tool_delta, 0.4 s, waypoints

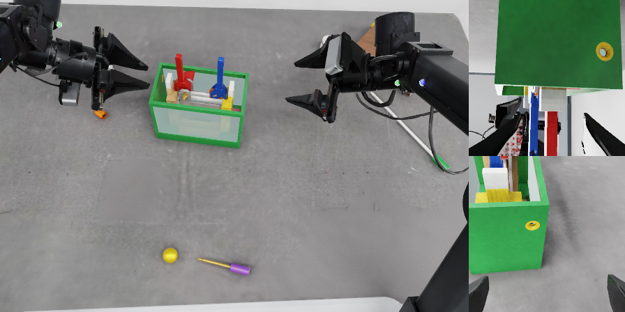R 145 566 452, -81 53 27, 26 -9 96, 75. L -134 548 441, 87 48 13, -15 0 99, 38. Camera 704, 5 89 46, 100 -5 0

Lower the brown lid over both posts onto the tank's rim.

R403577414462493496531 L496500499500499502501
